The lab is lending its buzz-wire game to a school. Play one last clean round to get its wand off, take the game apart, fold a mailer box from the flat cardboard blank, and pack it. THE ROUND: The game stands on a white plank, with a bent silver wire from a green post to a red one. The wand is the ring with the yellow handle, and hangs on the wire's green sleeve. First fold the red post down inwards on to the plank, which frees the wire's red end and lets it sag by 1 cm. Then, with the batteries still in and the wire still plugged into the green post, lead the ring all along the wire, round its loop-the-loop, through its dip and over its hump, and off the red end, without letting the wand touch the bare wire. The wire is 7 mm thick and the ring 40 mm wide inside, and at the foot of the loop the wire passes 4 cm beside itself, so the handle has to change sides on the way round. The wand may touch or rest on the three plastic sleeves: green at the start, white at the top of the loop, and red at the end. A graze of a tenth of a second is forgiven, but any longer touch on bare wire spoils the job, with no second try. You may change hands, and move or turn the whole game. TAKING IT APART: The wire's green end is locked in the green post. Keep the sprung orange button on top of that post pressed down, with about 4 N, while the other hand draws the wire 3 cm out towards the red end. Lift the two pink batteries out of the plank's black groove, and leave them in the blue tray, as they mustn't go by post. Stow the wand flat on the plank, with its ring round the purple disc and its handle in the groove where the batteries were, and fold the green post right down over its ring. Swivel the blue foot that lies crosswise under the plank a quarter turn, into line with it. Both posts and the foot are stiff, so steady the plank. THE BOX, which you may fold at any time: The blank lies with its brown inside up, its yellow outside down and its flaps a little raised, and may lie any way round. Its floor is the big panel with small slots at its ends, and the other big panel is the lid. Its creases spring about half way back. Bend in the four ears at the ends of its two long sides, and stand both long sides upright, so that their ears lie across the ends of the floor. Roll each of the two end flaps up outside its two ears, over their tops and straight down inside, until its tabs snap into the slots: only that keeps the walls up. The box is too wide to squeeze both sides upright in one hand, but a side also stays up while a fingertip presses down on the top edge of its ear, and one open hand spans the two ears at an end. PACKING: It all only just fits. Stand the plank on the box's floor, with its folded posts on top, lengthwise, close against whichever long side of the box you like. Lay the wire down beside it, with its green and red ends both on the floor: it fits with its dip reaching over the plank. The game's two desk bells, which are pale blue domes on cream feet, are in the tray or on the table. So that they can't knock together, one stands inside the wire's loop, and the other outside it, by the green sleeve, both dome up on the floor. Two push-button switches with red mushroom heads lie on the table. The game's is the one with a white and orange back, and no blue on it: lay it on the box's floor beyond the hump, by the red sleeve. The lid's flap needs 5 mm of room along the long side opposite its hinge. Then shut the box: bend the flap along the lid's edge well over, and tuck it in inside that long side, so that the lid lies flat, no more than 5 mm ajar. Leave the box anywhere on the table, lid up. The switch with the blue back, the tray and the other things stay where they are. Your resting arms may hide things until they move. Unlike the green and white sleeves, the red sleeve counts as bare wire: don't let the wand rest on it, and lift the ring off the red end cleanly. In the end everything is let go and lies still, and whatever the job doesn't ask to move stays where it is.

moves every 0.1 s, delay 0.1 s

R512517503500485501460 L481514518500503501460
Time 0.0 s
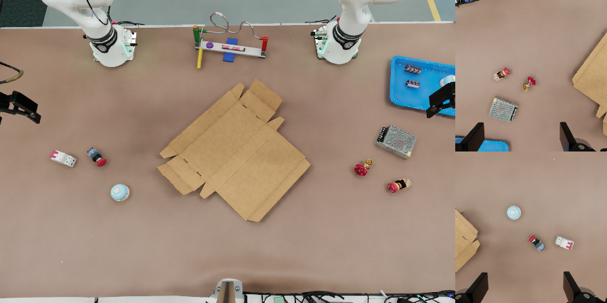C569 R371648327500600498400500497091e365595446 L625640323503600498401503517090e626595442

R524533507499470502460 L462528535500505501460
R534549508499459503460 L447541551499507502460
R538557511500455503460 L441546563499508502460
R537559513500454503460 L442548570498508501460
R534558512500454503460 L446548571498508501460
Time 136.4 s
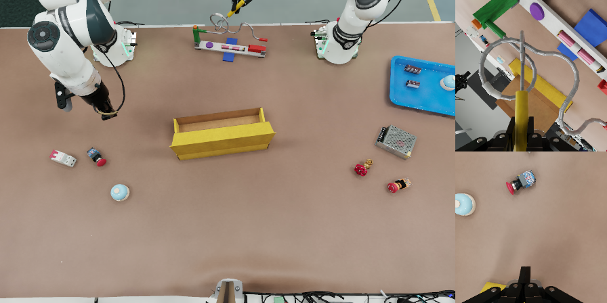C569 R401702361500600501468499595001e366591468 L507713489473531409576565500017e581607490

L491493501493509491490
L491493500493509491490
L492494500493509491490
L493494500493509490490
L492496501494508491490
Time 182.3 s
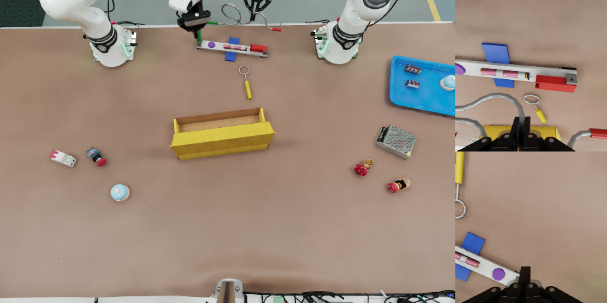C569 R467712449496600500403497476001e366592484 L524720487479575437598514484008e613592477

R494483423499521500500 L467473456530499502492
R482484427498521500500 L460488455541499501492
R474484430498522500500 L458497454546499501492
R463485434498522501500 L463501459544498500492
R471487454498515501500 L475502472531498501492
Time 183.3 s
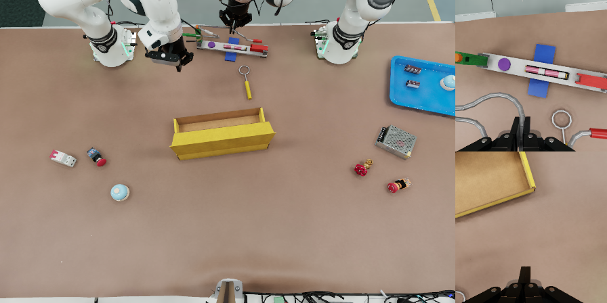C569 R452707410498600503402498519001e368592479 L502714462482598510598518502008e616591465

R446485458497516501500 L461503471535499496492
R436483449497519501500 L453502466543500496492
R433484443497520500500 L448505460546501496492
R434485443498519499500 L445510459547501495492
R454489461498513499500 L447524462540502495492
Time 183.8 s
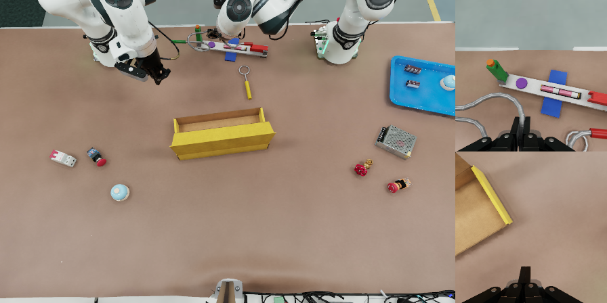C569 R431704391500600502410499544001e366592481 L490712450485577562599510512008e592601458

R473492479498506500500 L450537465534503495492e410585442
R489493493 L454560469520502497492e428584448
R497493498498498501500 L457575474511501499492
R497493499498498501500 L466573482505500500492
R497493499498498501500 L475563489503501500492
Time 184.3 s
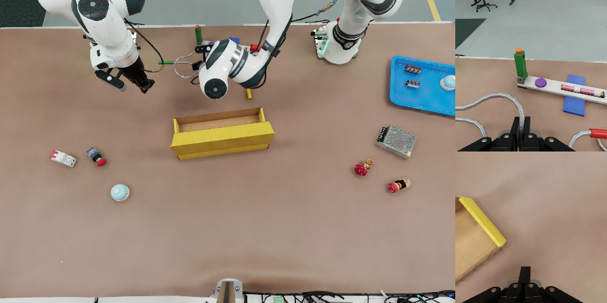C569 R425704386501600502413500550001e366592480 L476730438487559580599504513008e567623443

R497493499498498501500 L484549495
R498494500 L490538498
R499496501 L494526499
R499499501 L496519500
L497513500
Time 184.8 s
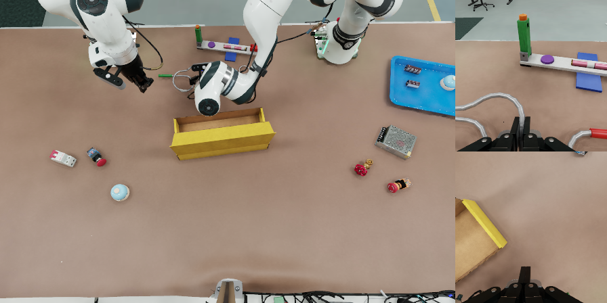C569 R424702386500600500413500549001e365592482 L472747436489558581599503511008e559638439

R499502501 L498510500
R500502500 L500508501501499499492
L502506503502499498492
L502505503
L501504503
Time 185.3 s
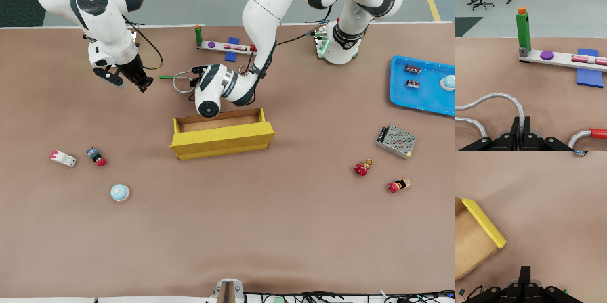C569 R424701386500600500412500548001e365592482 L472750436489558581599503511008e558640439

L501503502
L500503502
L500502502
L500502502
L500502502
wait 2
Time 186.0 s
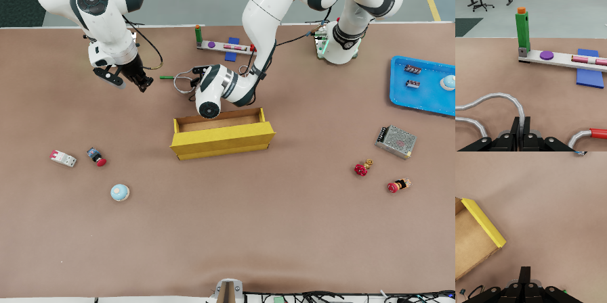C569 R424702386500600500412500548001e365592482 L472751436489557581599502512008e558640438

hold
hold
hold
hold
hold
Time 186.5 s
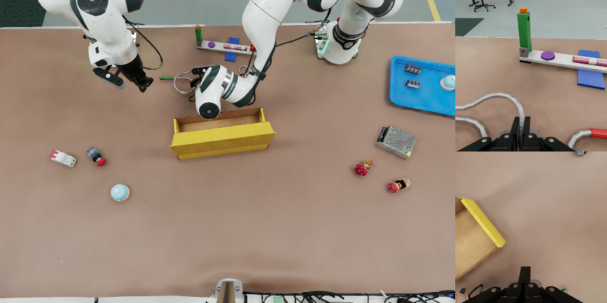C569 R424702386500600500412500548001e365592482 L472751436489557581599501512008e558641438

hold
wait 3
L501500500499500500524
L501500500499500500524
L501500500499500500524
L501500500499500500514
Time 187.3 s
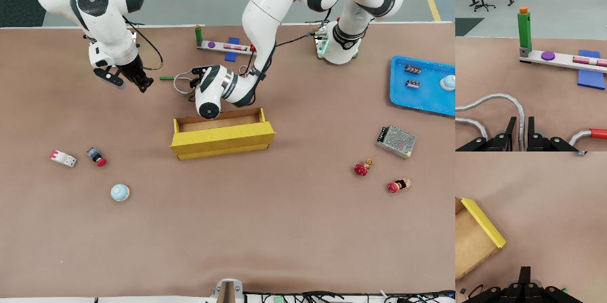C569 R424702386500600500412500548001e365592482 L472751436489557581599501512030e558641438

hold
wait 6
L502500499
L504498498500501499500
L506496498
L509478486
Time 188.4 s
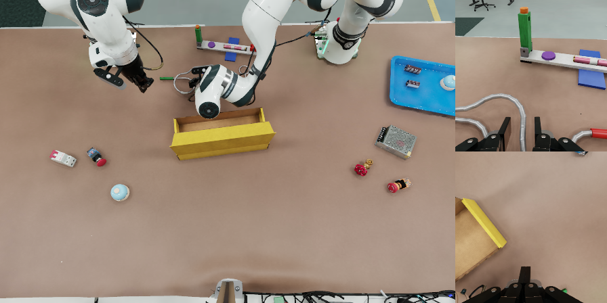C569 R424702386500600500412500548001e365592482 L472751436489557581599502513032e559639438

L512459475501501498500
L515447479500500498500
L517441485499500498500
L521454509494495491500
L528468530491491484500
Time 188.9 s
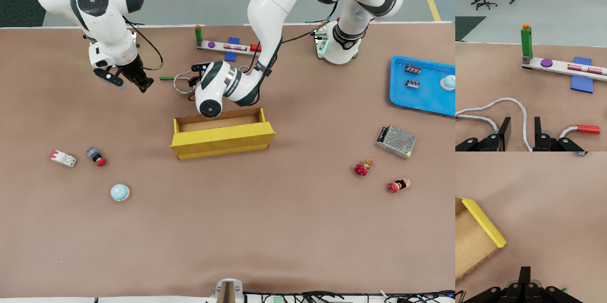C569 R424702386500600500412500548001e365592482 L474735429488560579599500515032e563631441

L530484544486484477500
L531494550481480474500
L531498549479476474500
L532499546478474475500e544448546
L532498542477471477500e547454539
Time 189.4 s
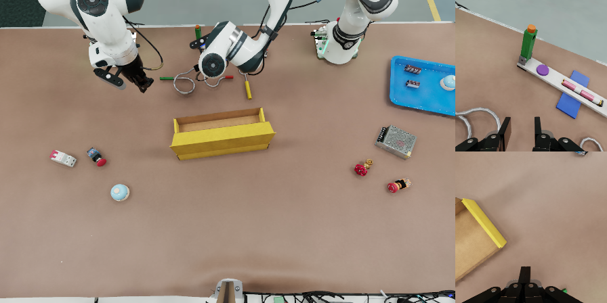C569 R424702386500600500412500548001e365592482 L481732445492579560588477542032e573613456

L531497539477470479500
L529496538477468482500
L527496538477467484500
L525497537477466486500
L523497535478467489500
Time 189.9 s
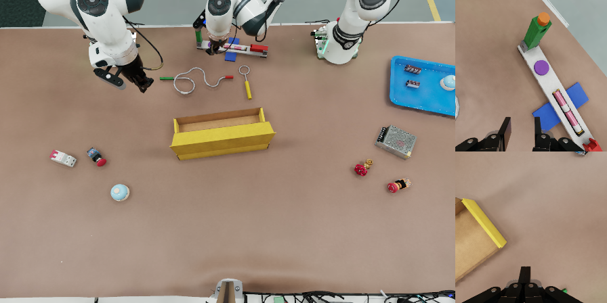C569 R424702386500600500412500548001e365592482 L490732460496596529556478580032e586601468

L517497524484476493500
L514501519483477495500
L509502507487483497500
L509505509484480496500
L506504507487484497500
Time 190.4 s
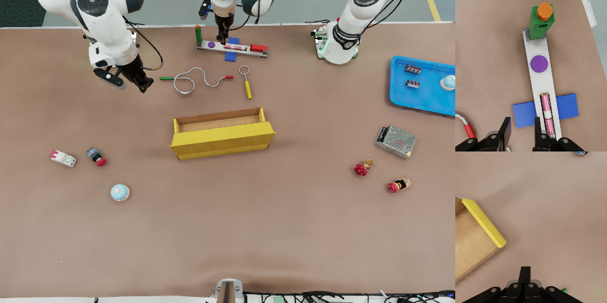C569 R424702386500600500412500548001e365592482 L497733470498600507528494596032e593598474

L510515521491488498500
L514527533495493499500
L511525524497496500500
L506520513497498500500
L498511502
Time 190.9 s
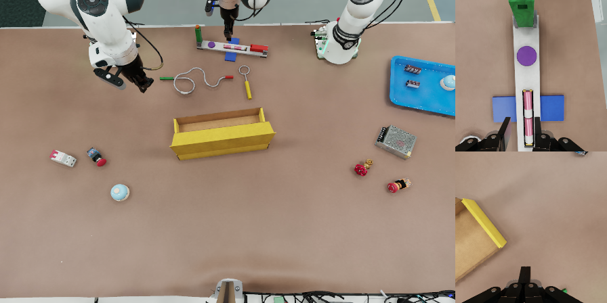C569 R424702386500600500412500548001e365592482 L502739480500600501519499598032e593598478

L494504496
L493501496
L493501496
L493501496
L494501496
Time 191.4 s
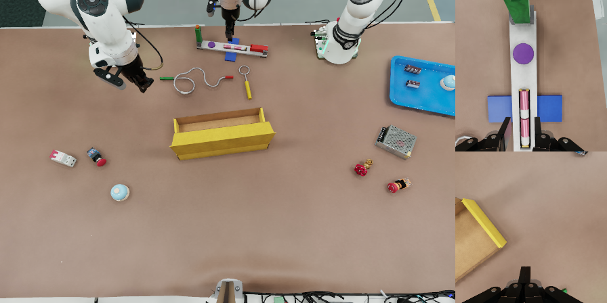C569 R424702386500600500412500548001e365592482 L503740480500600500518500598032e593598479

L494502497
L495502499
L497501500
hold
hold
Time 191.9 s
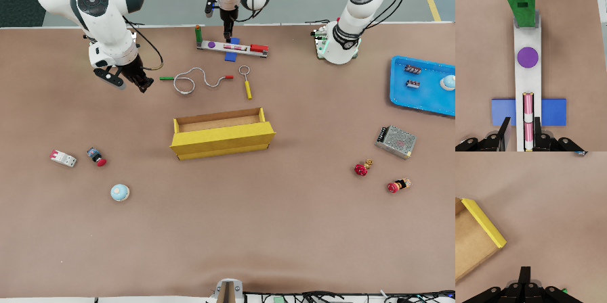C569 R424702386500600500412500548001e365592482 L501741479500600499518501598032e591599479

L502499501
L502499500
L502499500
L502499500
L502499500
L502499501
L502499501
L502499501
L502499501
L502499501
L501499501
L501499500
L499507500
L497515500
L496521501
L495527501
L493530502
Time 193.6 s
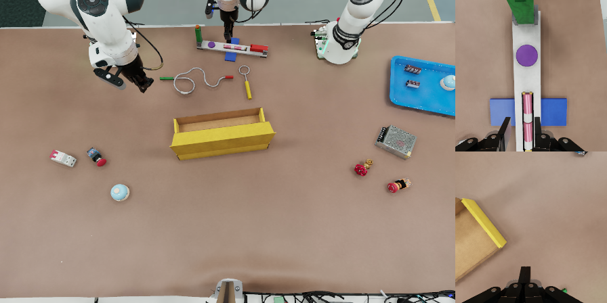C569 R424702386500600500412500548001e365592482 L502743479501600498518502598032e589600480

L492530503
L492524502
L491521502501501503500
L491518501502501503500
L491515501502500503500
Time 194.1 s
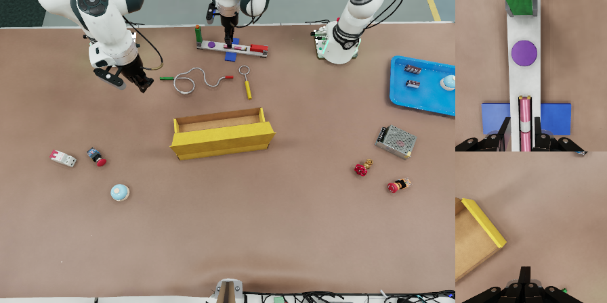C569 R424702386500600500412500548001e365592482 L502750480501600497517503598032e585603483

L492514501
L493513500
L493513500
L493513500
L495512500
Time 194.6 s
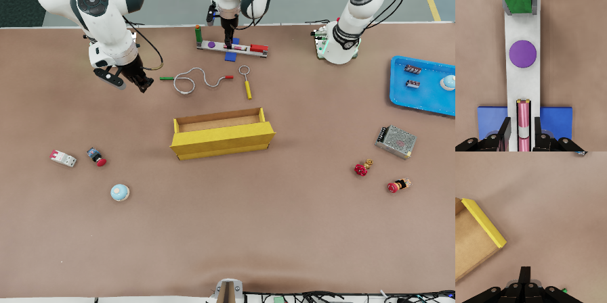C569 R424702386500600500412500548001e365592482 L502753480501600498517502599032e584604483

L496510501501501501500
L496508501
L496507501
L495507501
L495507501
L495507500
L495507500
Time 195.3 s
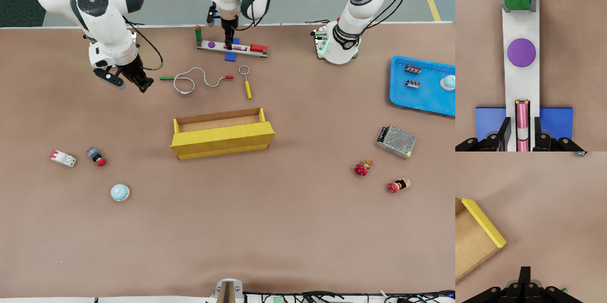C569 R424702386500600500412500548001e365592482 L502754480501600498517502598032e583604484

L495506500
L495505500
L496503500
L498501501
hold
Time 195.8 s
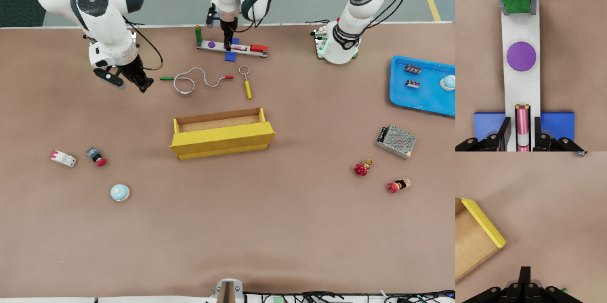C569 R424702386500600500412500548001e365592482 L501755480500600499518501598032e582605484

hold
hold
hold
L502501500500500500468
L502501499500500500468
L502501499500500500468
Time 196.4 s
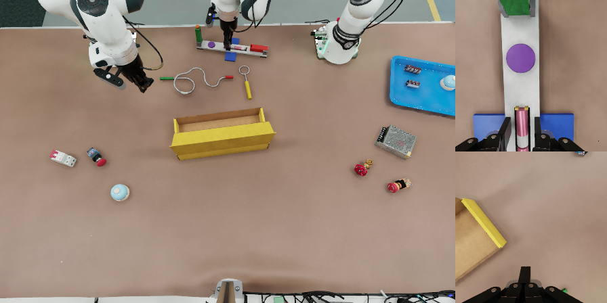C569 R424702386500600500412500548001e365592482 L500755481499600499518501598016e582605485

L503499498500499499484
L503499497500499499487
L503499497500499499487
L503499497500500499487
L503499497
L503499497
L503499497
L503499498
L503499498
L503499499
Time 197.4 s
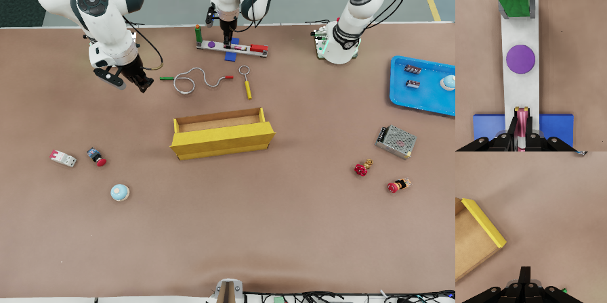C569 R424702386500600500412500548001e365592482 L500755481499600499518501598013e582605485

L503499500
L503499500
L503499500
L503499500
L503499500
L503499500
L504491501
L505482502
L505465502
L502449502
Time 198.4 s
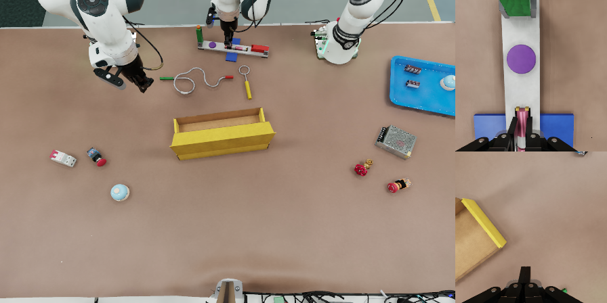C569 R424702386500600500412500548001e365592482 L502754480502600499518501598013e584604483

L505434484500499502490
L510426467501497502490
L517438444501490503490
L523453430500484503490
L525472421500479504490
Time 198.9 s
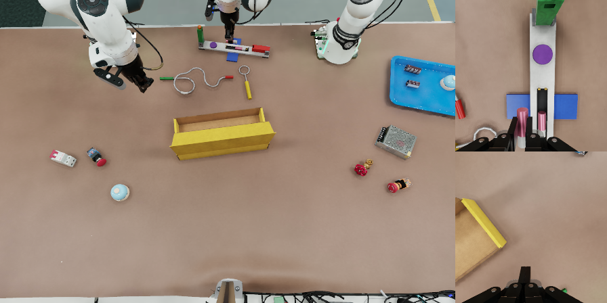C569 R424702386500600500412500548001e365592482 L504734466503600499513500599013e595597475

L524485418499476505490
L524492418499475505490
L523493419498475505490
L524493420497475505490
L526491421497475505490
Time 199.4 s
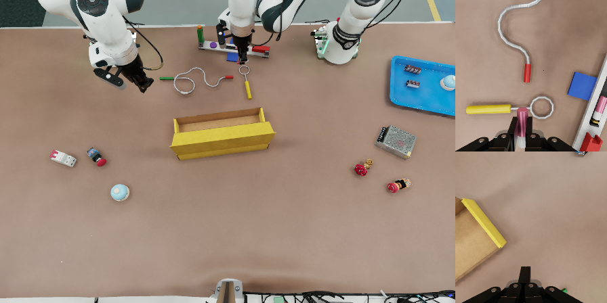C569 R424702386500600500412500548001e365592482 L516732434503600501483500598013e603594464

L530491423497476505490
L533490425498477505490
L538490427498478505490
L542490429498479505490
L546491431498479504490
